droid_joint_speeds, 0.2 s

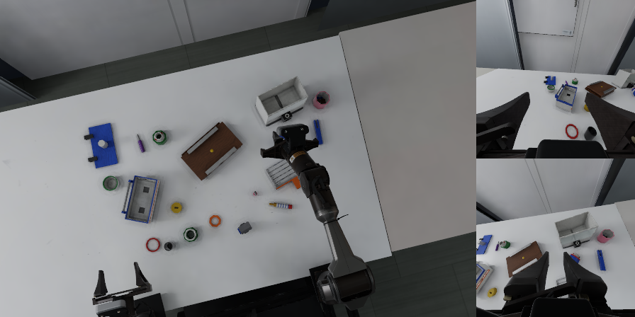R joints 8 92 -75 12 33 2, 462 -235 236, 70 15 -70, 0 -98 -21, 27. L joints -2 2 -1 3 10 -12, 191 298 204, 99 1 -13, 1 -100 5, 100. Camera 237 -64 1499, 15 -3 -99, -22 -98 0

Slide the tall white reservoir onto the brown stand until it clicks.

[0.01, 0.58, -0.73, -0.08, 0.47, -0.20, 0.74, 0.00, 0.00, 0.00, 0.00, 0.00, 0.00, 0.00]
